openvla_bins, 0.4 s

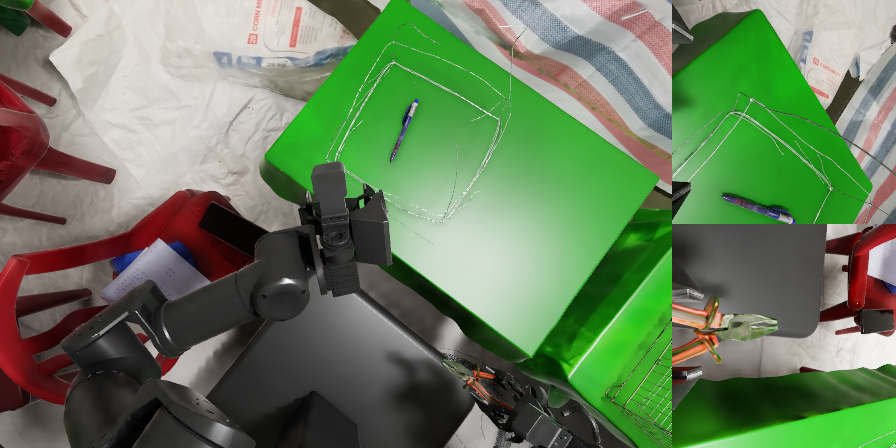R 293 315 816, -51 -31 80, 57 -82 5, 48. L 1 -62 778, -4 -57 82, 99 -13 -5, 97. Camera 872, 0 -10 -99

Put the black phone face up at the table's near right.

128 128 128 128 128 128 5 97 143 144 125 126 104 239
